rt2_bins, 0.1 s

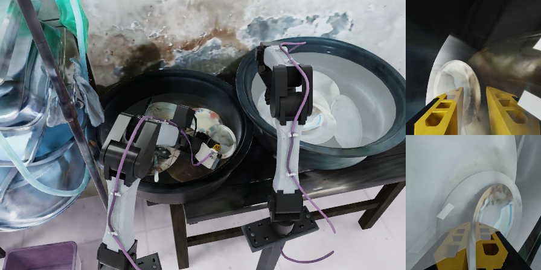R 343 -417 110, -26 -46 -85, -54 -66 53, 5. L 294 -133 35, -4 -73 -68, -41 63 -66, 31. Camera -362 129 945, 62 -21 -76, -32 -95 0

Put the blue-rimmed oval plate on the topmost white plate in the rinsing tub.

0 128 128 128 128 128 128 204 128 127 127 128 128 128 167
